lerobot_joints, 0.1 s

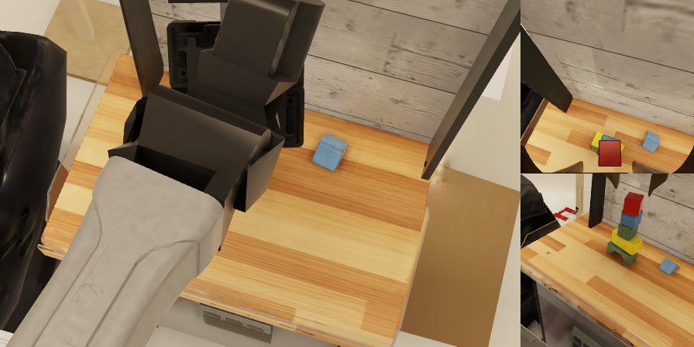R joints -7 69 58 -38 -17 -19, 305 -1 174, 65 22 -73, 31 -95 -1, 54. Camera 40 -103 753, 35 11 -93, 30 -96 0
{"j1.pos": -7.2, "j2.pos": 69.2, "j3.pos": 57.5, "j4.pos": -37.7, "j5.pos": -17.4, "j6.pos": -18.8, "grip.pos": 73}

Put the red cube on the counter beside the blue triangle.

{"j1.pos": -6.7, "j2.pos": 71.1, "j3.pos": 54.0, "j4.pos": -31.5, "j5.pos": -17.1, "j6.pos": -18.3, "grip.pos": 74}
